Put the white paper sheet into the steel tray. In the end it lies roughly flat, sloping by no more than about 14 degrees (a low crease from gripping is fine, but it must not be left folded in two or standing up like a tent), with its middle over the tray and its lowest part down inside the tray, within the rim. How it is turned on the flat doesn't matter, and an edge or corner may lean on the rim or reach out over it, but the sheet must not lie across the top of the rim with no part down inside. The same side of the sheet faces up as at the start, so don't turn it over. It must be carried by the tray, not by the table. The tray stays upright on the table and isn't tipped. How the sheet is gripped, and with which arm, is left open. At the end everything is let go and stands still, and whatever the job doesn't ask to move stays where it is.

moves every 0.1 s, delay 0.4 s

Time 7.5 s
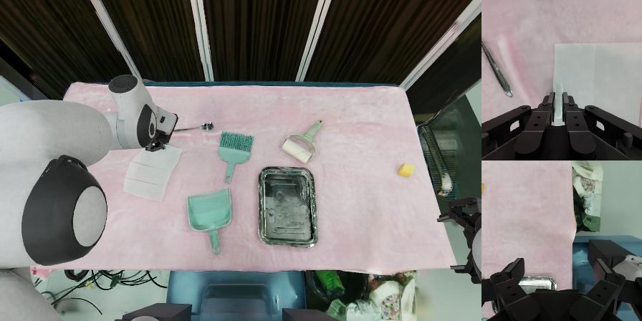C567 R605641262500600499497499400085e552557157 L430711355501600500473501404009e432574265

L500504498
L500504498
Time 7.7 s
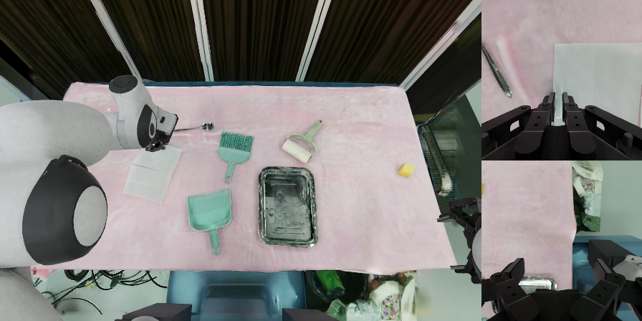C567 R605641262500600499497499400085e552557157 L430711355501600500473501404009e432574265

L500504498
L500499497
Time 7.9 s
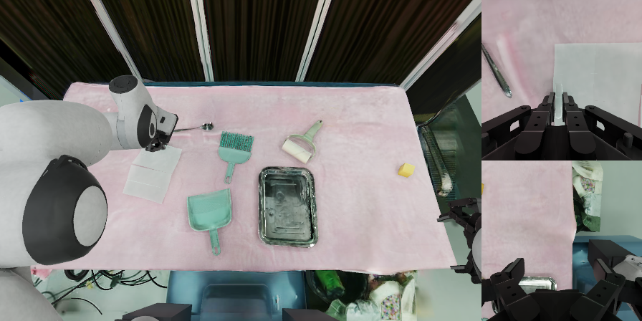C567 R605641262500600499497499400085e552557157 L430711355501600500473500404009e432574265

L500495497
L500482496
L499470495
L500451491
L500433488
L501417483
L500431482
L501430476
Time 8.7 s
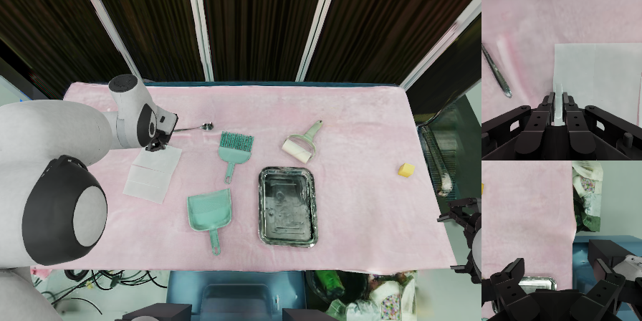C567 R605641262500600499497499400085e552557157 L430709355501600499473499404009e432572264

L504431469
L507427464
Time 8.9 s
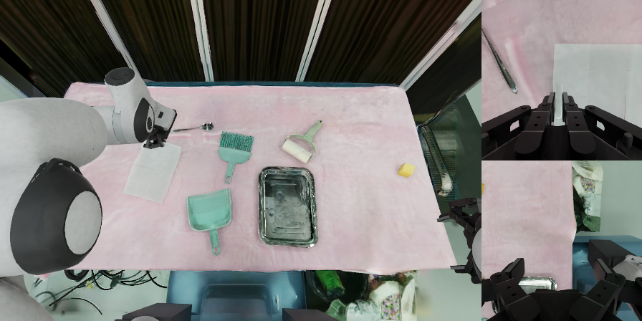C567 R605641262500600499497499400085e552557157 L430700356501600499473499404009e432569260

L513423459
L510440464
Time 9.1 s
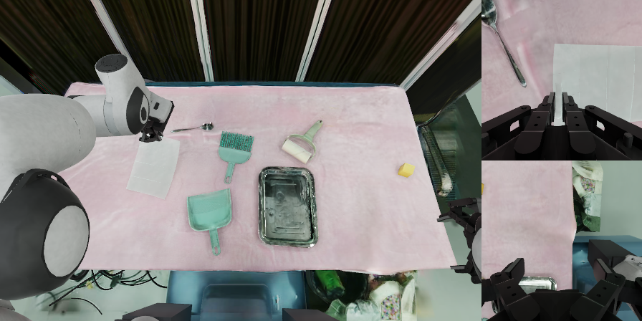C567 R605641262500600499497499400085e552557157 L431690355502600500473500404009e432564255

L513441461501499502491
L519445457501498502491
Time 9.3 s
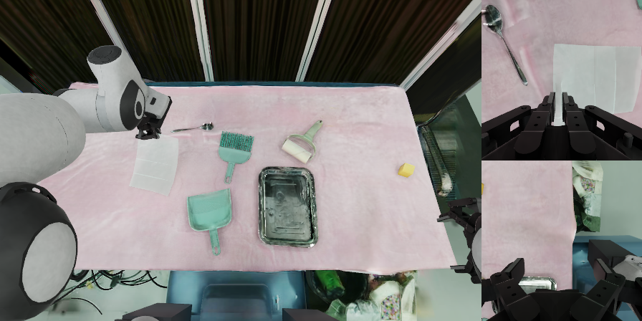C567 R605641262500600499497499400085e552557157 L432682352502600499472500404009e432560249

L526443452501497503491
L535442448501497503491
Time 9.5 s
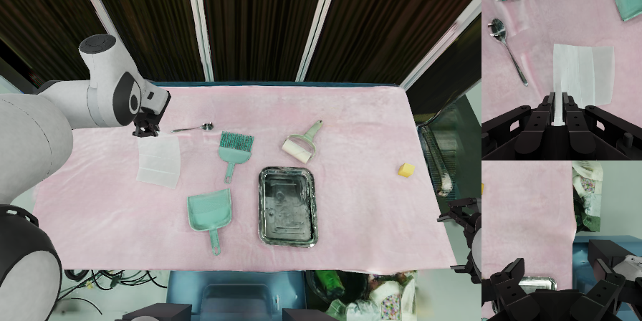C567 R605641262500600499497499400085e552557157 L435672349502600499472500404009e432556243

L540443444501496503491
L537452446501496503491
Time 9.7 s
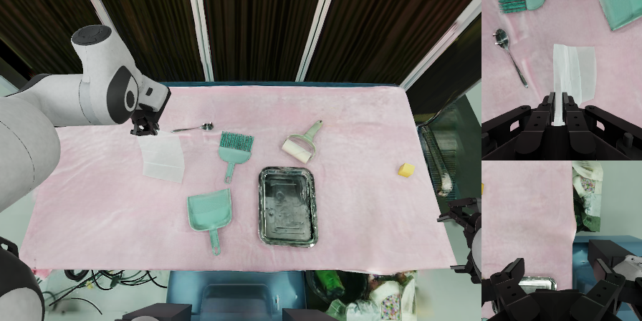C567 R605641262500600499497499400085e552557157 L437666345503600499472500404009e432553237

L532461450502496503491
L528469454502496503491
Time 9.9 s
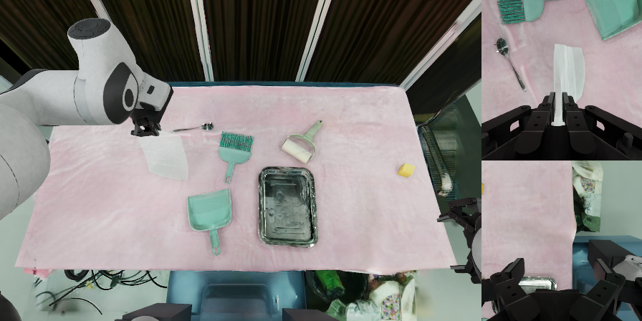C567 R605641262500600499497499400085e552557157 L443658340503600499473499404009e433551230

L516480465501496503491
L517483466501496503491
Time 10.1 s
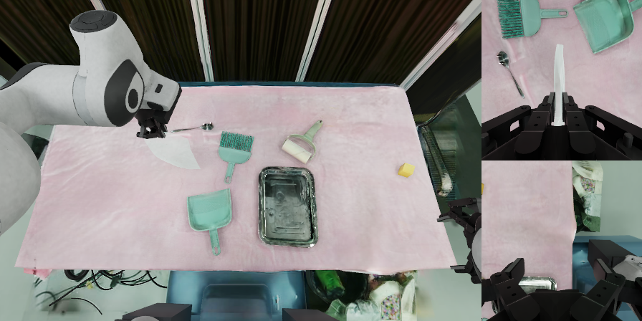C567 R605641262500600499497499400085e552557157 L450651334503600498474499404009e433549223

L520483466501496502491
L526482463501496502491
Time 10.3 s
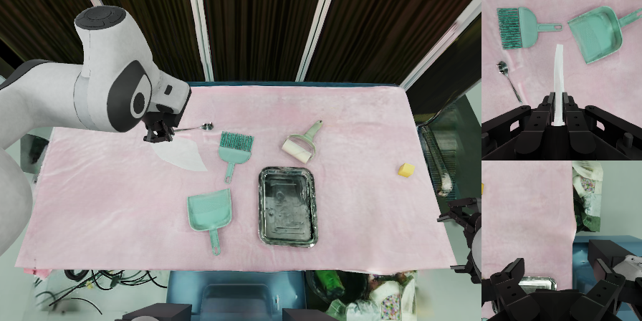C567 R605641262500600499497499400085e552557157 L456646329502600499475499403009e434547217

L520483467502496502491
L523484465502496501491
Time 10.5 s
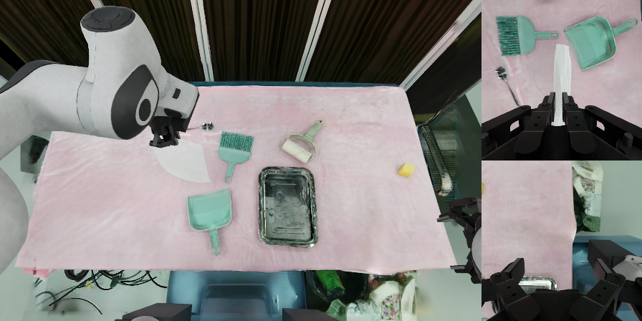C567 R605641262500600499497499400085e552557157 L460645325502600499475499403009e434547214

L525485464502495501491
L529485461501495501491
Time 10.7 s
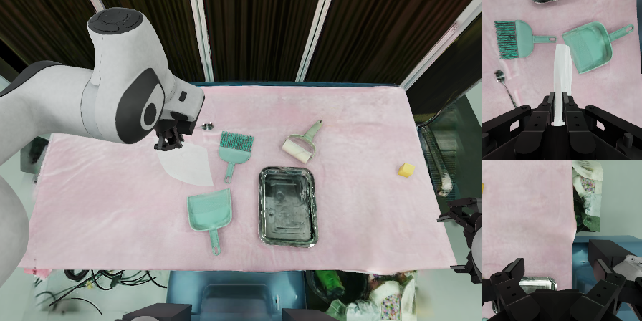C567 R605641262500600499497499400085e552557157 L464643322501600498476499403009e434547212

L522487467501496500491
L524488466501496500491
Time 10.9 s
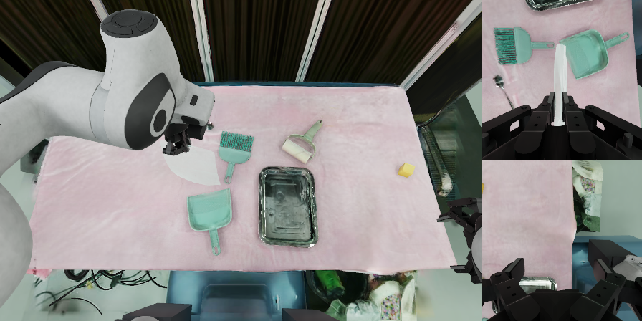C567 R605641262500600499497499400085e552557157 L468642319501600499477499403009e434547209

L526489465501495500491
L531490462501494500491
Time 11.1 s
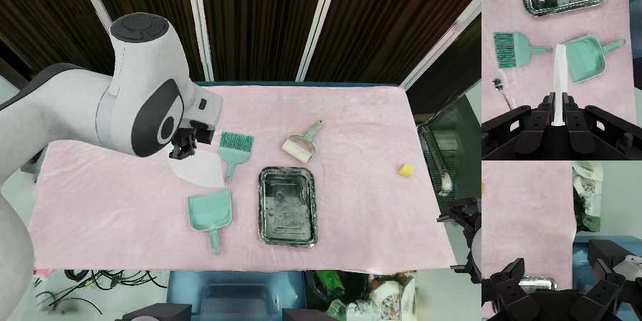C567 R605641262500600499497499400085e552557157 L472641316500600499478499402009e434546207

L523491468501495500491
L524492467501495500491
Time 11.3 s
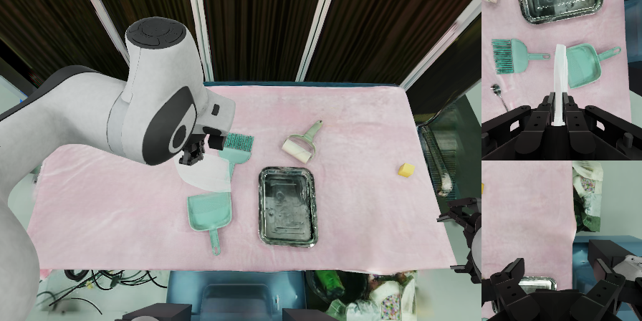C567 R605641262500600499497499400085e552557157 L477640313500600499478499402009e434546205

L524493467501495500491
L529494464501495500491
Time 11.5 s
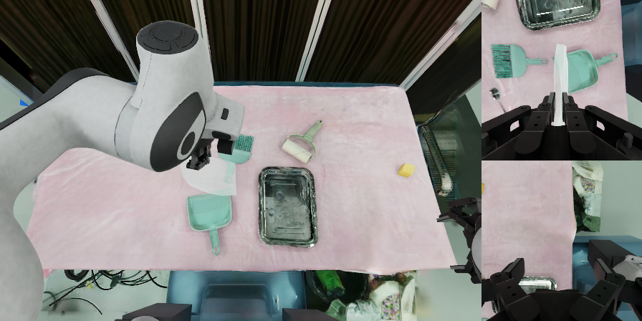C567 R605641262500600499497499400085e552557157 L482639309500600499480499402009e435546204

L521494469501495500491
L522495468502495500491
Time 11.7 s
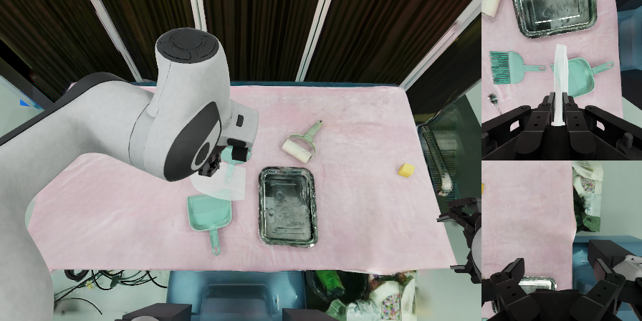C567 R605641262500600499497499400085e552557157 L487639306500600499480499402009e435546203

L523496468502495500491
L528498466502495500491
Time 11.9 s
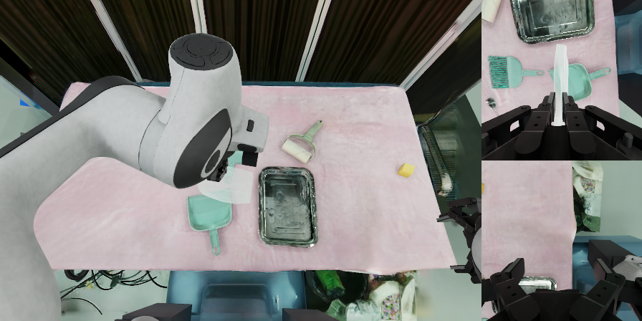C567 R605641262500600499497499400085e552557157 L492639303500600498481498402009e436546202

L520497471502495500491
L522499472502495500491
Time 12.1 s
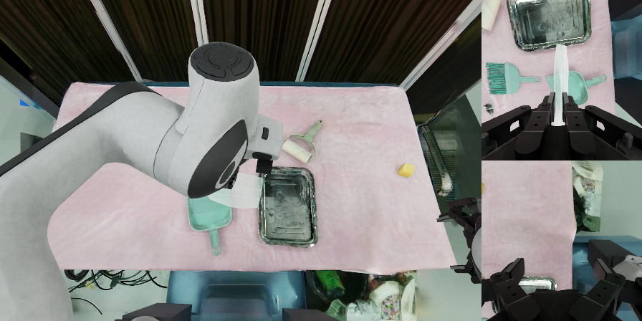C567 R605641262500600499497499400085e552557157 L497639300500600498482498402009e436546201

L524501473502495499491
L530503471502494499491
